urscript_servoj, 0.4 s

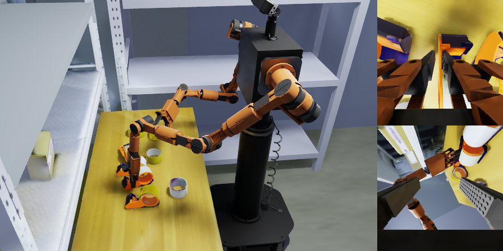R joints 107 -87 -94 -87 69 63 44, 480 -21 226, 46 85 -26, -41 -6 -91, 72. L joints -132 -104 139 -45 -19 78 -63, 614 122 39, 13 -2 -99, 31 -95 6, 13. Camera 478 1312 1173, -9 -82 -56, -99 11 0
servoj([1.8746, -1.5189, -1.6481, -1.5110, 1.2056, 1.1061, 0.7604]) # right
rq_move(1) # right
servoj([-2.3067, -1.8090, 2.4284, -0.7841, -0.3381, 1.3563, -1.0982]) # left
rq_move(208) # left

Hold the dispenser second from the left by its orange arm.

rq_move(0) # right
servoj([-2.3074, -1.7930, 2.4675, -0.7976, -0.3622, 1.3453, -1.1197]) # left
rq_move(255) # left
